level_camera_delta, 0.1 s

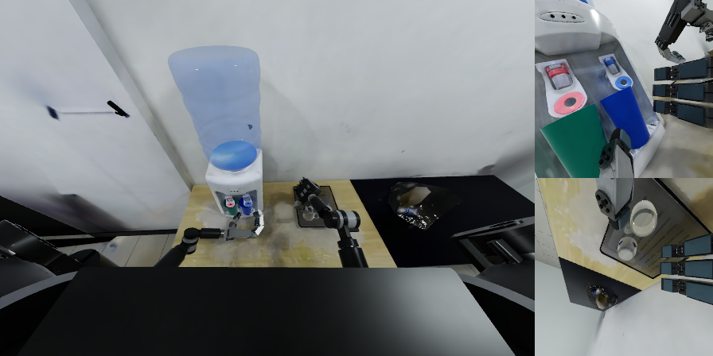R 269 720 443, 77 62 -18, -27 6 -96, 86, tips -109 -52 139, -140 -150 139, -113 -168 138, -88 -187 129. L -125 811 427, -3 -17 98, 96 -27 -1, 74, tips -109 57 137, -130 139 137, -105 159 137, -80 177 129. Base. Camera 891, 1 75 66, 100 -1 0

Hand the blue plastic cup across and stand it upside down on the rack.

R500500500500500500499t500499500i499499500m500500500 L500499503500500500499t500500500i500500500m500500500r500500500 B500500500
